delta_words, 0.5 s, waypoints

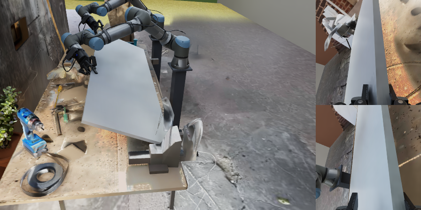R -432 627 2091, 66 50 -56, -65 75 -10, 59. L -332 639 1338, 62 45 -64, -64 76 -9, 27. Camera 804, 3 53 85, 100 -6 0

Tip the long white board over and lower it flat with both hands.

R left 3 down 8 tipaway 0 close 1 L left 4 down 6 near 1 tipaway 0 close 27
